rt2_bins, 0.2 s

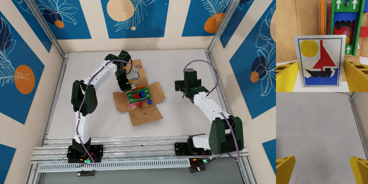R 358 -302 139, 69 -19 -70, -7 -98 19, 93. L 380 72 114, 5 -19 -98, -96 -28 0, 75. Camera -170 -9 956, 50 1 -86, -2 -100 -2

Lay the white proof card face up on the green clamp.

0 128 128 128 128 128 128 0 119 109 131 127 128 126 79
